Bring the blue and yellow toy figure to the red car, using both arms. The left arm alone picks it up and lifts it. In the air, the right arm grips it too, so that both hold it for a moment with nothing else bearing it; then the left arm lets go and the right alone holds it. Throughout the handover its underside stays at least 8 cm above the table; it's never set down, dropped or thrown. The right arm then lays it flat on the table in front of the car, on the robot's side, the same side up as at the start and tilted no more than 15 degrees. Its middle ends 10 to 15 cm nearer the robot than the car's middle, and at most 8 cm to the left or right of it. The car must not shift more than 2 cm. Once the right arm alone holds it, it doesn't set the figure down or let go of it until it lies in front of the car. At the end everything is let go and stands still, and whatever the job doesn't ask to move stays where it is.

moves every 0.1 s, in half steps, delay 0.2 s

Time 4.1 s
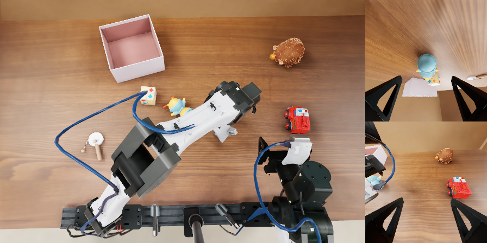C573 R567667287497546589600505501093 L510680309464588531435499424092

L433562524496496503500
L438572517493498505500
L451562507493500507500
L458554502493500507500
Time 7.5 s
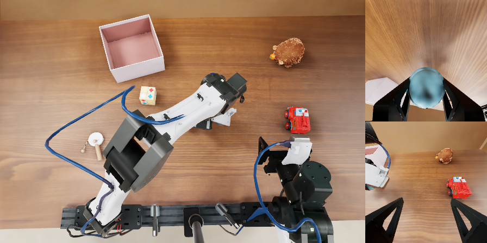C573 R567668287497546589600504501093 L511682307480597511513514402048

R468464472482472490500 L562436456485360452490
R453436467482460485500 L562436454479360457490
R440424462481448483500 L562434452474360461490
R438424461481444479500 L560434453467360468490
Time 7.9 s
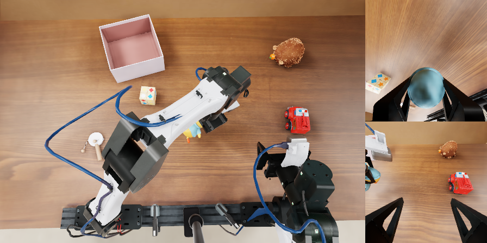C573 R564666282491557581599501510093 L518678302494600499566503425048

R442428464483446478500 L560432455463362471490
R447434467487450480500 L560434455458366478490
R457440470489456479500 L558434453453370481490
R468448476491466481500 L554436458451382485490
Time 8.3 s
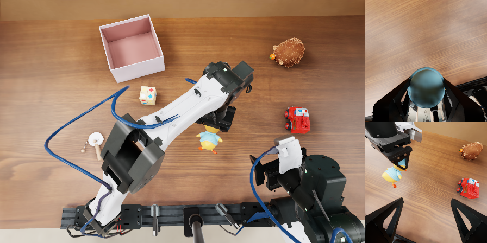C573 R553656273472572564589495545093 L526673295512598483599486490048

R473452484493472483500 L549438460452394489490
R482460490496480486500 L540442468460414492490
R489466496498486488500 L532446473467432493490
R494474501501494492500 L523452480476454491490
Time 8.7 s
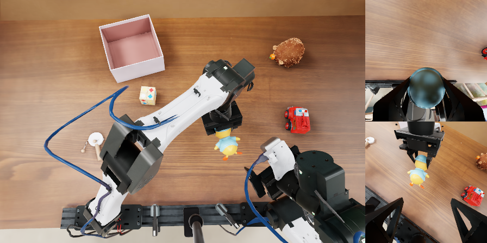C573 R548652268468578554580491560093 L531670291523594473592488536048

R496478503501496496500 L518454487486470490490
R501482504 L515458490493482491490
R501482506 L511460492495488491490
R499484506 L509462495499492490490
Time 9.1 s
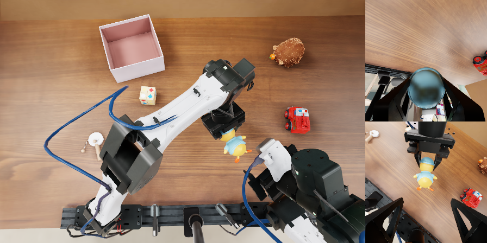C573 R547650268468579552577489563093 L533668289527591469585493553048

R499484504 L509462495499494490490
R501488504 L507468495501496492490
R500492502 L506480497501498494490
L502492498
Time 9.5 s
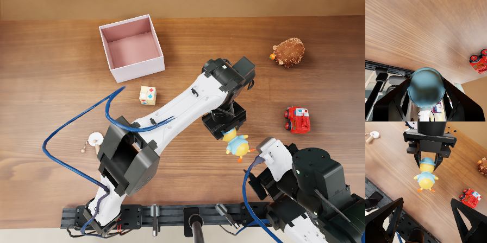C573 R547649268468579552577489563093 L534664288531590469583491556048

hold
hold
hold
hold
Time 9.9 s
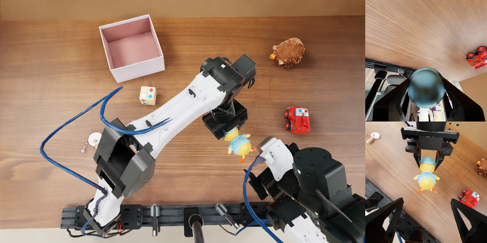C573 R547648268468579553577489563093 L534663288532590469582490556048

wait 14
R498504502
R497508507500500502500
R491528520497498509500
R481548533496496513500
R471576535490492512500
R462588530489488508500
R467580521491490505500
R473568512490492501500
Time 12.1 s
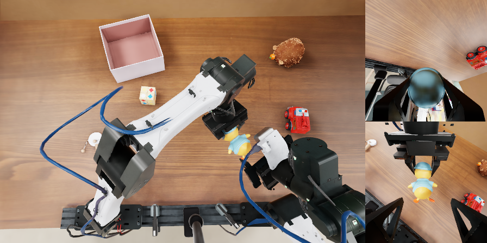C573 R544654277464576555579493561093 L534663288532590469582490556048

R482548501492494501500
R487536496492496501500
R493528493494498503500
R495524493
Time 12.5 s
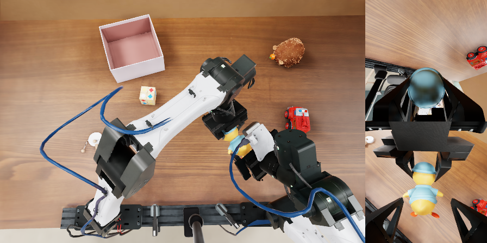C573 R542660280463577552578494563093 L534663288532590469582490556048

R495524493
R495522493
R495522493
R495522491
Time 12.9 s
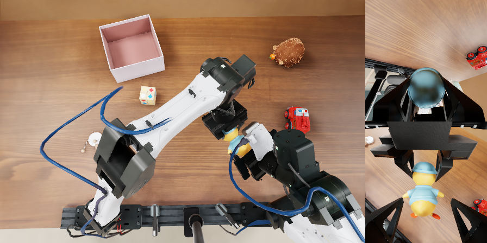C573 R541661280463577553578495562093 L534663288532590469582490556048

R495516493
R495508495
R498502498
hold
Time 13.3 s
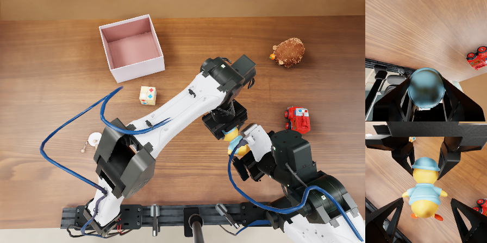C573 R541663279463578551578496563093 L534663288532590469582490556048

hold
hold
hold
hold
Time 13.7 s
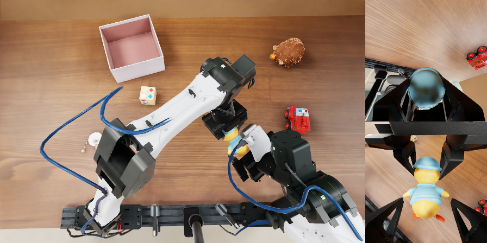C573 R541663279462578550577497563093 L534663288532590469582490556048

R500500500502500498460
R500500500502498498460
R502500500502500498460
R502500500502500500476
R502500502502500500480
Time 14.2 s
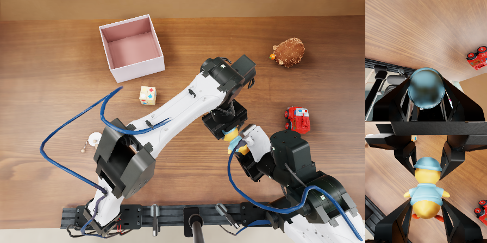C573 R541663279462578550577497564052 L534663288532590469582490556048

R502500500502500498482
R500500500500500498482
R500500500500500500483
R500500500
hold
L500500500498500500516
L500500500498500500516
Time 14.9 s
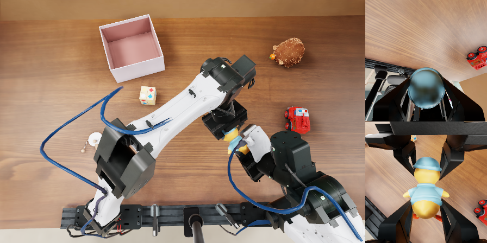C573 R541663279462577551577497563049 L534663288531590469582490556048

L502500500500500500511
hold
hold
hold
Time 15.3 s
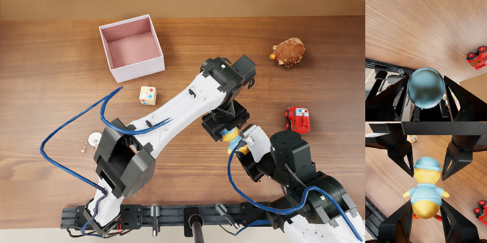C573 R541663279462577551577496564049 L534663288531590469582490556063

L498496502498500500530
L497492505500500500530
R504500497498504500490 L490476518500500498513
R509502495496508501490 L482462531
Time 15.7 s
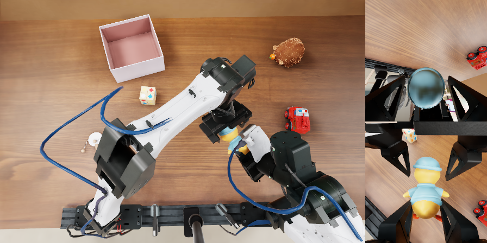C573 R541663279462577551577496564049 L533663288531590469582491556092

R533508491488534502490 L471456553
R553516490478558503490 L465462564
R576522497472588504490 L467476562
R591524503472610504490 L472486557
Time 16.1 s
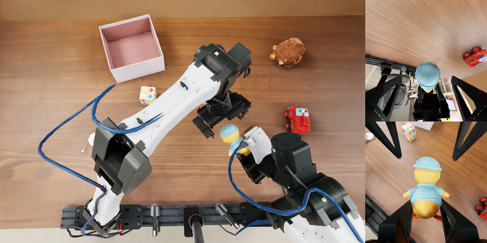C573 R543665276466580549582500557049 L528655293531590469581491558092

R600524505476622504490 L480494543502506498500
R606526507480630501490 L487498534502506498500
R608528506486634498490 L493502523
R610530504489636496490 L496506515
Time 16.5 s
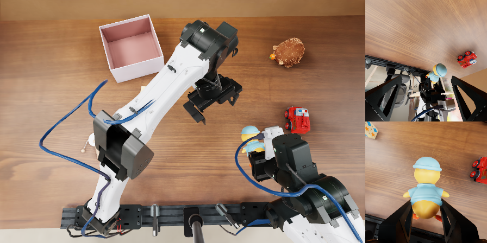C573 R556670276491588547600506506049 L524651301532590470582490557092

R613534499497636492490 L498508510
R613536497502636488490 L498508510
R613536497512632482490 L498508510
R611536498517630477490 L498508510
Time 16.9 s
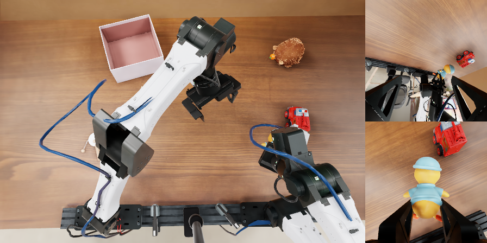C573 R573678276525591533578502437049 L523651302533590470582488556092

R610540494520622473490 L499508506
R606544492524616470490 L501504504
R581546490520586473490
R557544488515558478490
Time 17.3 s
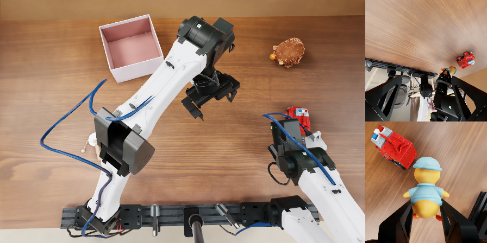C573 R585685277546587518535501406049 L523652303532590470582489556092

R537532488510532482490
R527524490504520487490
R521514491502512488490
R519510491501510490490
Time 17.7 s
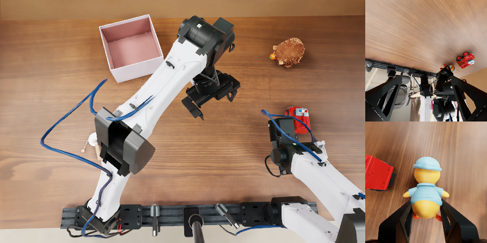C573 R590693277554583512515505401049 L523652303533590470582489556092

R515508490499508492490
R512506488497506492490
R512504486497506494490
R512504486497506494490
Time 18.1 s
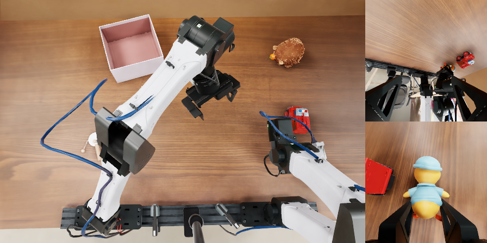C573 R591694277556582513514506401049 L523652303532590470582489556092

R510504486497506494490
R510504486497506494490
R510504486495506495490
R510504486495506495490
R508502489497506496490
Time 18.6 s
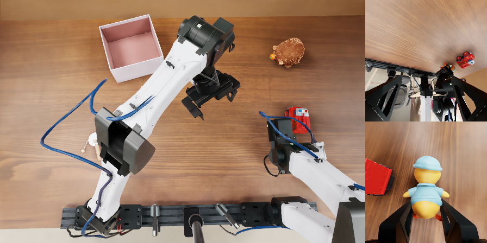C573 R591694277556582512513506401049 L523652303532590470582489556092

R508502489497504496490
R508502489497504496490
R503502493498502498514
R498500500500500500511
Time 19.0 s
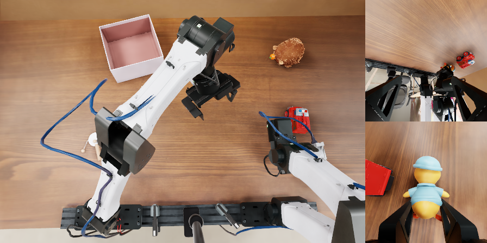C573 R592695277557581512513506401049 L523652303532590470582489556092

R498500500500498500512
R499496506
R499496506
R498494510
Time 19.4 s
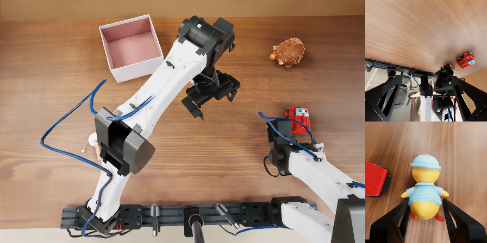C573 R592695276557582511512505401064 L523652303532590470582489556092

R498494510
R498494510
R496490511502498500528
R494488511502498500528
R484470515504498501513
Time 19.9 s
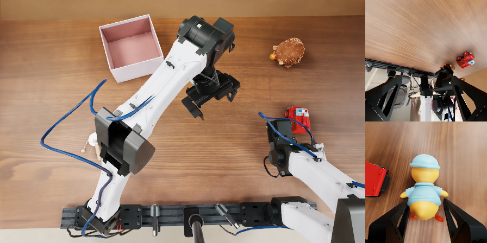C573 R592695276557582511512505401079 L523652303532590470582489556092

R477452520
R466426531512500502500
R461410534514502502500
R462406532516502502500
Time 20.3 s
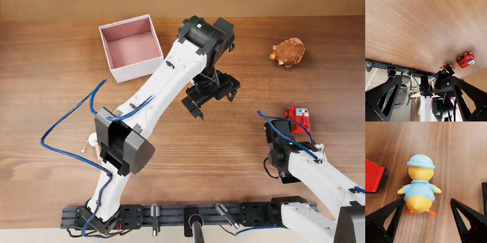C573 R589691274557582507513499401092 L523652303532590470582489556092

R464408528518504501500
R471422524518504501500
R477434522518504501500
R485454520516504502500
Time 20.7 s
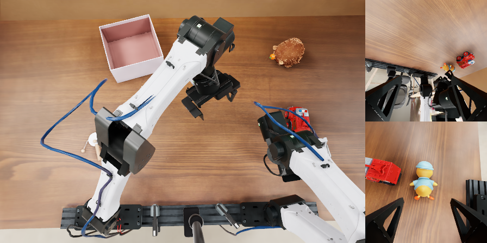C573 R584677274557582508514499401092 L523652303533590470582489556092

R488466518514502502500
R492476517510502501500
R492478517510500501500
R492480517510500501500
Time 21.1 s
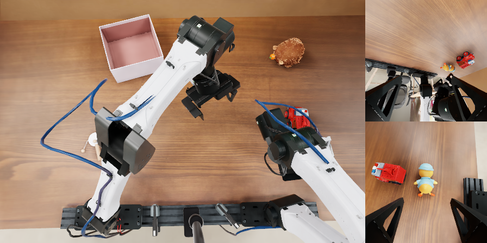C573 R583674275557582509512502401092 L523652303533590470582489556092

R494482515508498501500
R494482515508498499500
R494482515508498499500
R496486513506500499500
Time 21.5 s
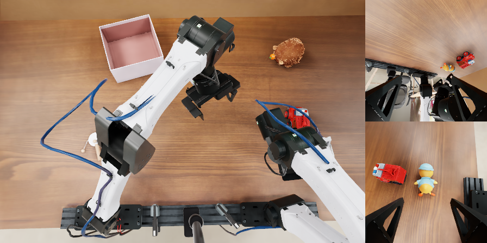C573 R583673275557582510512504401092 L523652303533590470582489556092

R499490508
R501496504
hold
hold
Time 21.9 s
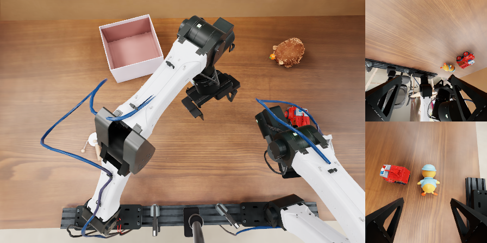C573 R582671277557581512512506401092 L523652303533590470582489556092

hold
hold
hold
hold
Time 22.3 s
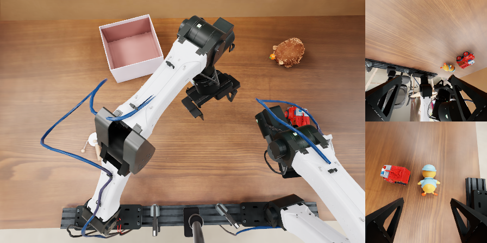C573 R582671277557581512512506401092 L523652303533590470582489556092

hold
hold
hold
hold
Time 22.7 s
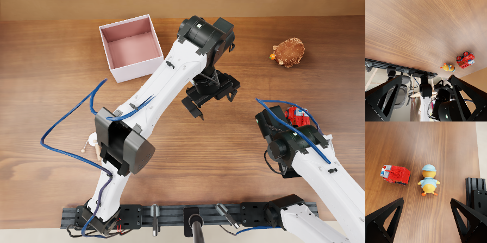C573 R582671277557581512512506401092 L523652303533590470582489556092

hold
hold
hold
hold
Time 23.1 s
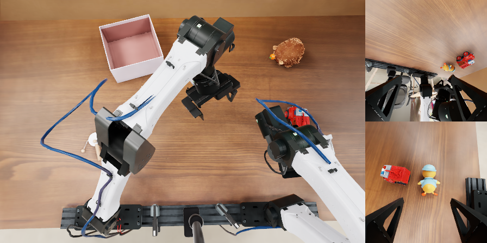C573 R582671277557581512512506401092 L523652303533590470582489556092

done
